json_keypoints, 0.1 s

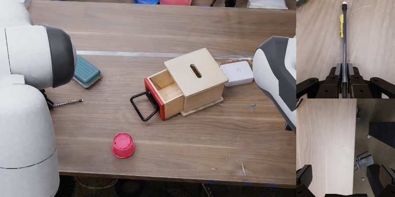R 330 -255 311, 0 -2 -100, -100 -1 0, 85. L 523 388 23, 12 -41 -91, -96 -29 0, 7. Camera -213 36 1086, 59 3 -81, 5 -100 0
{"right": {"points": [330.1, -252.2, 430.7, 382.5, -254.1, 310.7, 277.6, -255.4, 310.7]}, "left": {"points": [508.7, 436.6, 131.7, 510.3, 384.0, 23.0, 536.0, 391.9, 22.9]}}

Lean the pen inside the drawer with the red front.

{"left": {"points": [507.8, 433.1, 152.6, 513.0, 381.7, 43.8, 532.3, 387.7, 43.8]}}
